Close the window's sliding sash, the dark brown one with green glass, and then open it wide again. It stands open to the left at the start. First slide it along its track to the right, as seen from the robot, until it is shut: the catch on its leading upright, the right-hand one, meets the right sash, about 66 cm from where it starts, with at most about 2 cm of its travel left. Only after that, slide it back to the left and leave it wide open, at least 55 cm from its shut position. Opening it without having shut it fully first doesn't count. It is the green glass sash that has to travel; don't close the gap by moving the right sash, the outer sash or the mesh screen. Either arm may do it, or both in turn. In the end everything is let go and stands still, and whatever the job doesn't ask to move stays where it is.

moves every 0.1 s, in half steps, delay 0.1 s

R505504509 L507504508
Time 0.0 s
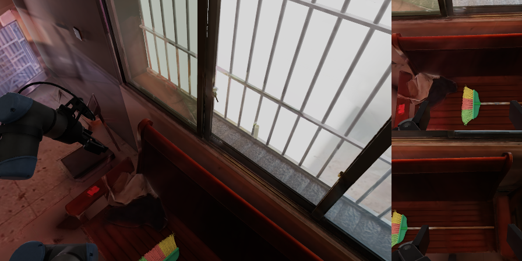C550 R555677259532589533573499432087 L421675383532588535572501431088

R509510518503500497500 L514510516503500497500
R522522541506500493500 L536524538506498493495
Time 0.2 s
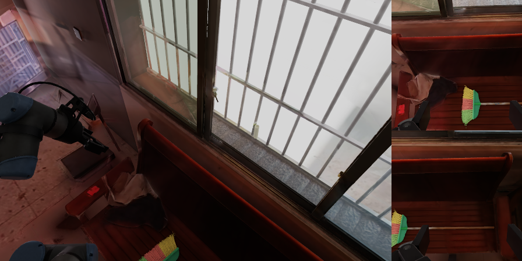C550 R556677259532588534573499432087 L422675384532588536572502431088

R531532559510500492500 L549534552509498490495
R547546587513500489490 L574550577513498489489
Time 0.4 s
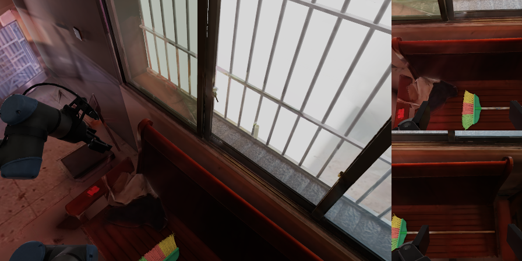C550 R558679263535587536573499432087 L425677387534586538573502431085

R556558603514500486490 L585560592515498488494
R563566617515500484484 L599568604516498486488
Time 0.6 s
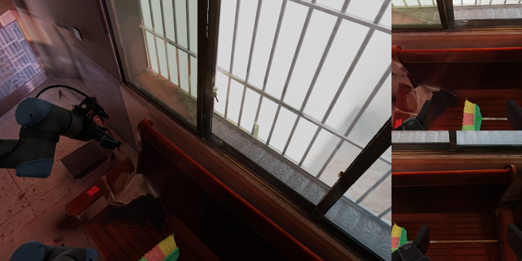C550 R562683271538584539573499432082 L432682394537583542573502432080

R565566623518500485494 L599568606517498483493
R566568625518500485489 L599570606517498483487
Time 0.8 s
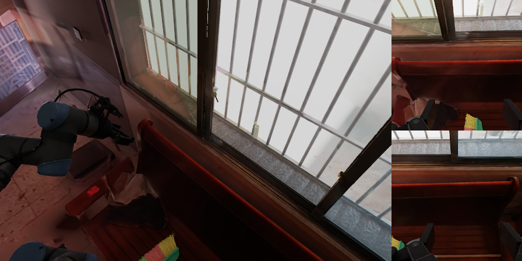C550 R568689282542580544573499432074 L441688404541579547574502432074

R567568622517500483494 L599570606517496483492
R567570622517500483488 L600570608516496486487
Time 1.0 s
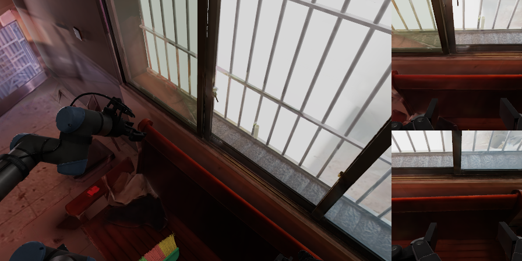C550 R574695294546575548573500432069 L450694414545573551574502433068

R565568623517500483493 L600570608517496483493
R566570625518500485488 L602568607518498485487
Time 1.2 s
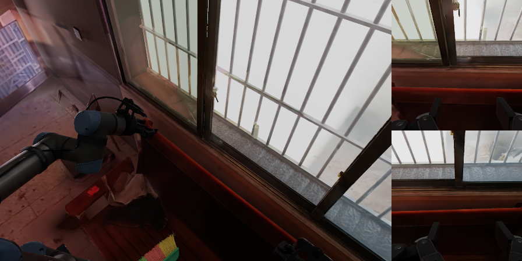C550 R580701305550569552573499431062 L459700424547568556575502434061

R566566625517500483494 L602566607519498482493
R568566624519498482489 L603566609518498485487
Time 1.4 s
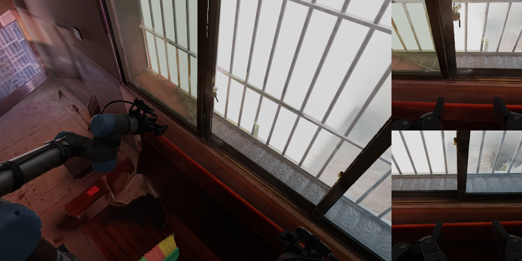C550 R586707316553563556573500431056 L468707434550562560576502435055

R567566622519500482494 L601568610517496483493
R568568624518500485489 L601568610518496485487
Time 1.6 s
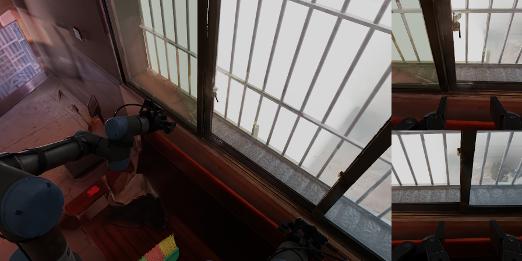C550 R592713327556557560573500432051 L477713444553556564576501435048

R568568624518500485494 L600568608517496483493
R566568625517500483488 L600566608518498485487
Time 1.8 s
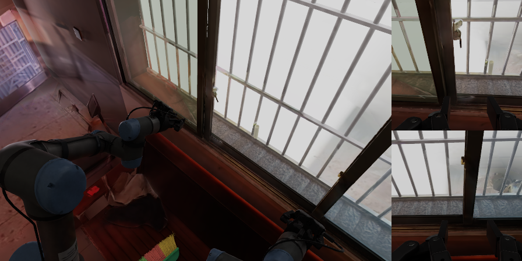C550 R598719339559550563573500432045 L487719454555549568577501437041

R567568622519500482494 L602568607517498483493
R566566620517500483488 L596564603518498485489
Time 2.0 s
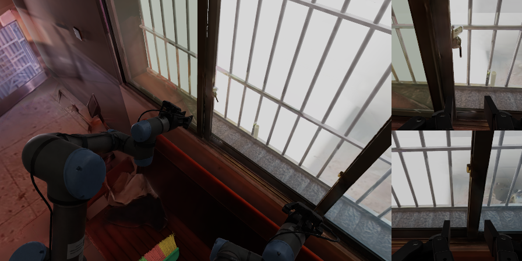C550 R605725350562543566573500432039 L496725464557543571578501437035

R563564617518500485494 L590562599516498486495
R553556597514500486491 L581554591511498489500
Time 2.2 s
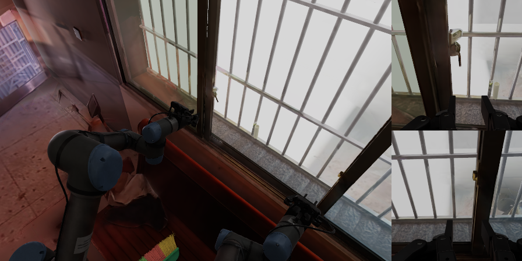C550 R610731361564536568573500432033 L504731473558536573578500438029

R545546581511500489500 L577550587508498493500
R530532553506500493500 L568544575506500493500
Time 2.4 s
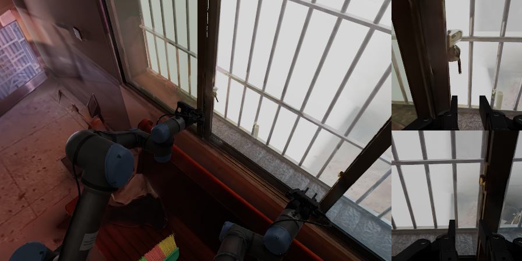C550 R615736370565530570573500432028 L512735482559531575579500438027

R520522535505500496500 L562542569507500495500
R507512514 L544530550505500496500
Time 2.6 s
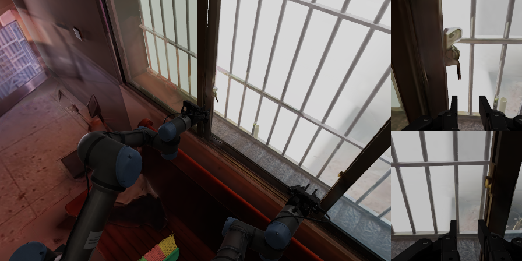C550 R618738375566527570573500432027 L518739489559528575579500438027

R504506505 L532522533
L514510514
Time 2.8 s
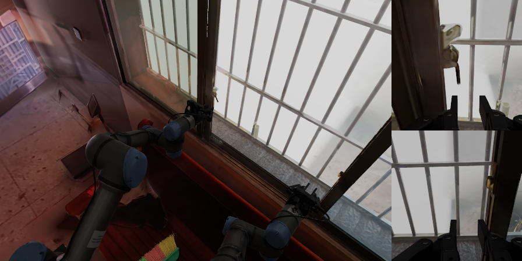C550 R618739376566526571573500432027 L522742493559527576579500438027

L507506506
hold
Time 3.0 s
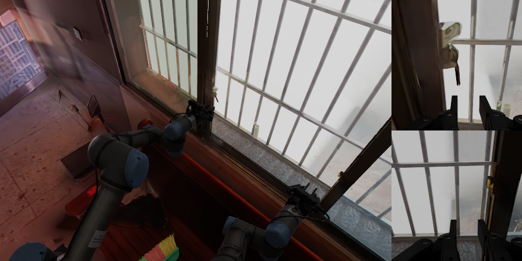C550 R619739376566526571573500432027 L523743494559526576579500438027

hold
L507510508
L513518519
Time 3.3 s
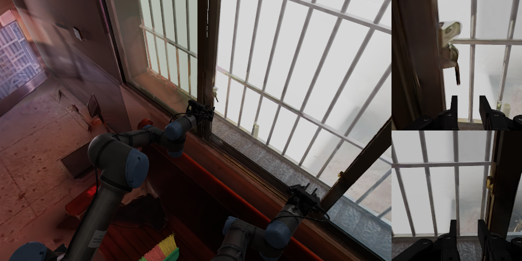C550 R619739376566526571573500432027 L523743494559526576579500438027

L526530535
L532538546
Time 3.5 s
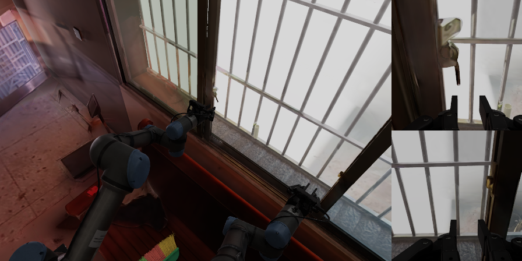C550 R619739376566526571573500432027 L524745496559526576579500438027

L535536547
L532530541
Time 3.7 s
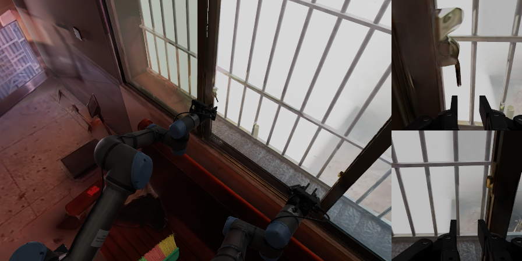C550 R619739376566526571573500432027 L528748501559526576579500438027

L520518531
L509512524
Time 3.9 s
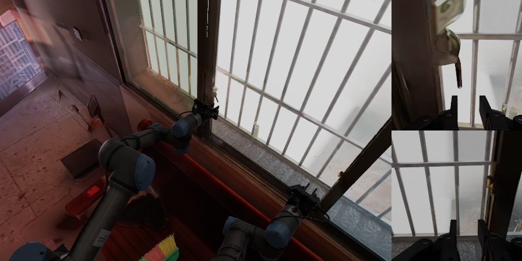C550 R619739376566526571573500432027 L530750504560526576579500438027

L494502519
L487496522
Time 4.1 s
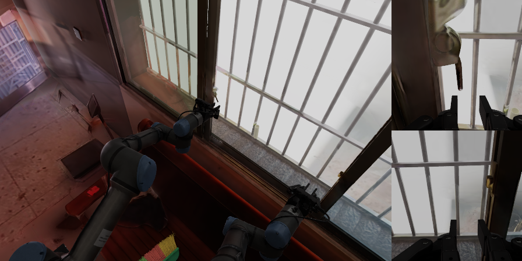C550 R619739376566526571573500432027 L531751506559526576579500438027

L492484518
L504476516
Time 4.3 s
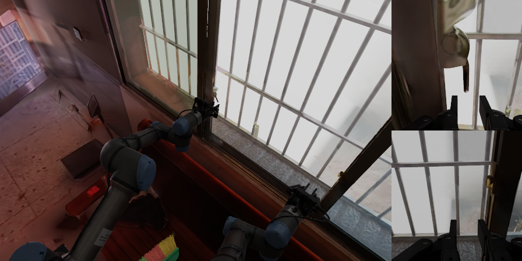C550 R619739376566526571573500432027 L530751508560527576579500438027

L512470508
L515466505
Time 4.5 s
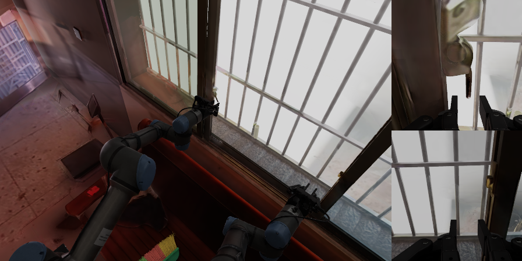C550 R619739376566526571573500432027 L531749509560527576579500438027

L520480490
L527480481502502499500
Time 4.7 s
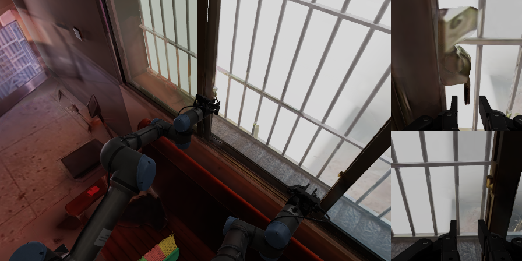C550 R619739376566526571573500432027 L532747509559527576579500438027

L543490461502504499500
L560492443502508499500
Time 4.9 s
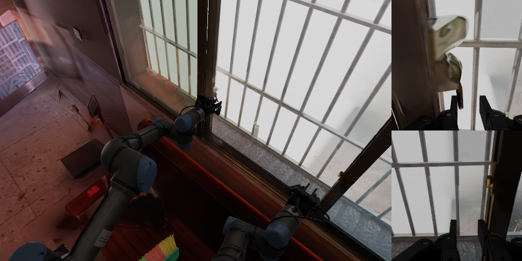C550 R619739376566526571573500432027 L534746508559527576579500438027

L586492417502510499500
L599492405500510500500
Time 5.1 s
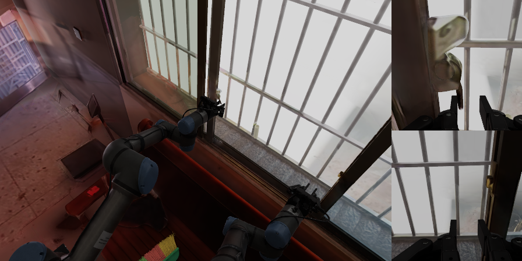C550 R619739376566526571573500432027 L539746503561526575577500437027

L603492400499510498500
L607492398499510498500
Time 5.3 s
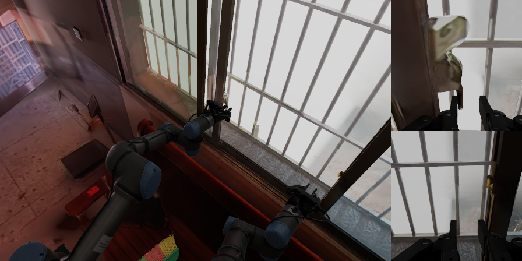C550 R619739376566526571573500432027 L548746494563527573576500434027

L605492399502510499500
L605494399502510499500
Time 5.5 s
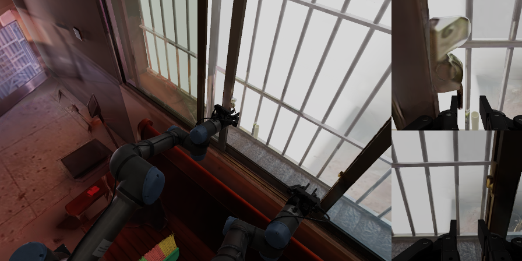C550 R619739376566526571573500432027 L557746485565526571574500432027

L605496399500510500500
L605498399500510500500
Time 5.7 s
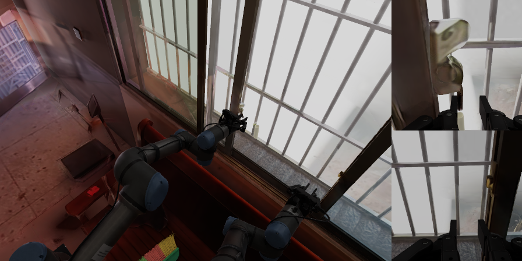C550 R619739376566526571573500432027 L567745476567526569572500430027

L605498399500510500500
L605498397500512500500
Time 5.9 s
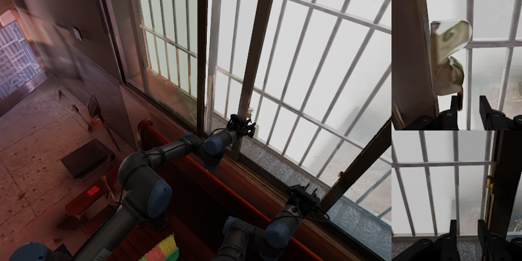C550 R619739376566526571573500432027 L576745468569526567570500428027

L603498400500512500500
L602500402500510500500
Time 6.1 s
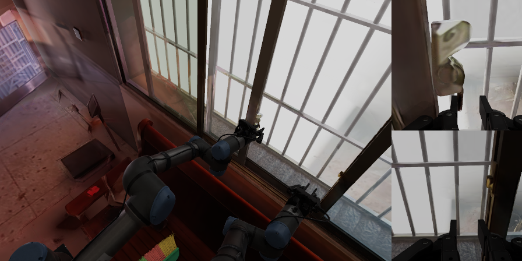C550 R619739376566526571573500432027 L585745459572526565567500426027

L586500417500508500500
L570500429500506500500
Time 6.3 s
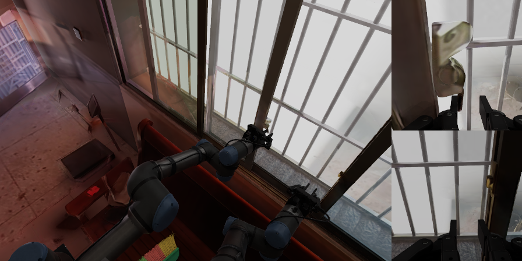C550 R619739376566526571573500432027 L594745450573526563565500424027

L545500454
L531500469500504500500
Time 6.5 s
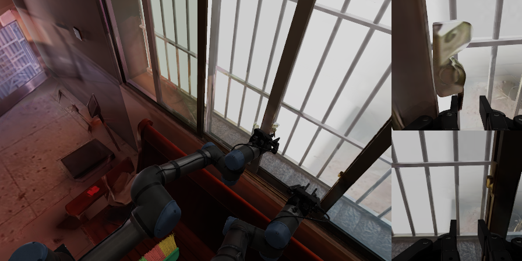C550 R619739376566526571573500432027 L600745444574526561564500423027

L509500478
L492498479
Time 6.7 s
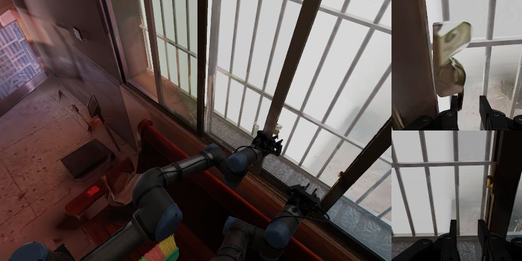C550 R619739376566526571573500432027 L602745442575526561563500422027

L470494464
L456482457
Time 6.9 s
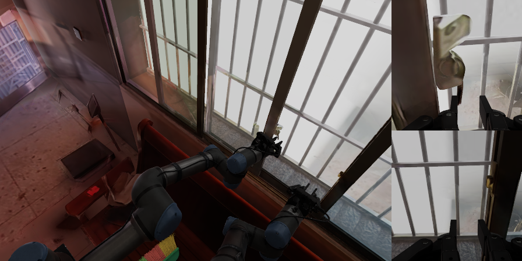C550 R619739376566526571573500432027 L601746440575527560562500422027

R495500510 L440482465
R490502519 L435484481
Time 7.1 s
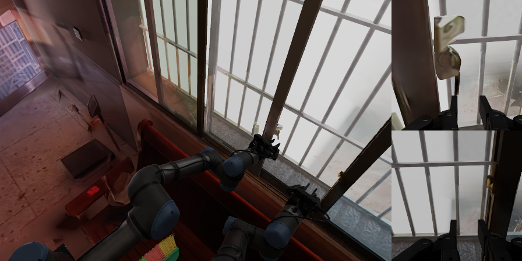C550 R619739376566526571573500432027 L596745436575527560562500422027

R477504547500498500500 L421486512
R467504566500496500500 L411488535
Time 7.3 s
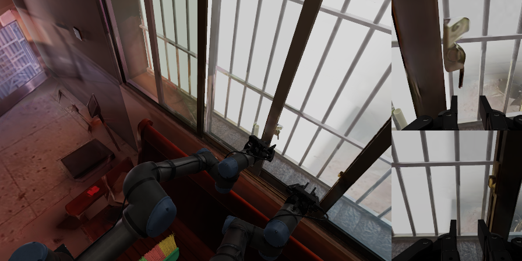C550 R618740378566526571573500432027 L590744435575527560562500422027

R453506597500492500500 L389490556
R446508612500492500500 L376490563
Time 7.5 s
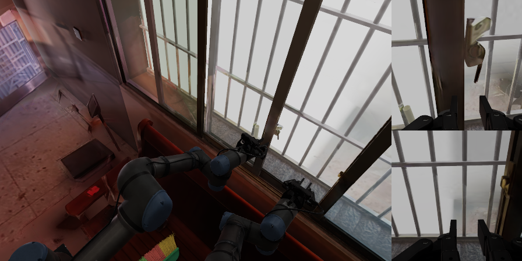C550 R614740385565526572574500433027 L582744438575527560562500422027

R438512626500492500500 L368490569
R437512628500492500500 L371488567
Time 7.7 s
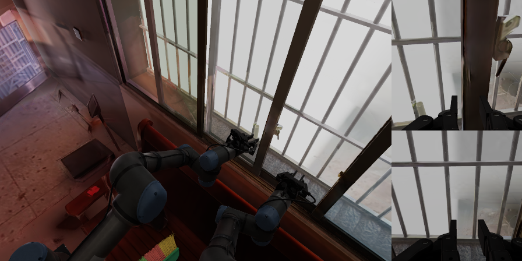C550 R609741395563526573576500435027 L570743444575527560562500422027

R436512626500492500500 L391490556
R438510626500492500500 L409490547
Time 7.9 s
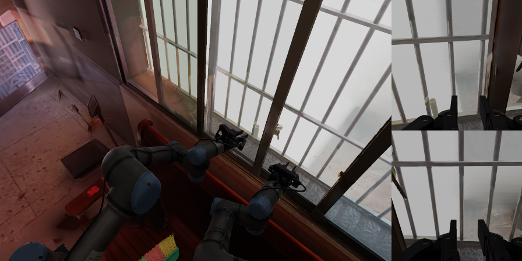C550 R604742407561526575578500437027 L559743450575527560562500422027

R446508608500492500500 L441492531
R453506590500494500500 L459494522
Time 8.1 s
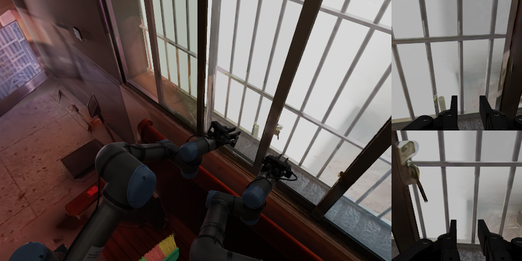C550 R598743418559526576579500439027 L551742454575527560562500422027

R469504559 L484494508
R477502541 L491494503
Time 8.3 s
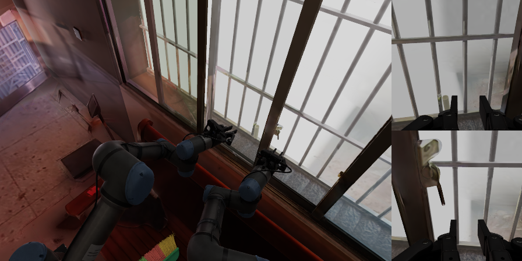C550 R595744425558526577580500440027 L548742456575527560562500422027

R492500518 L498494501
R495500508 L498494501
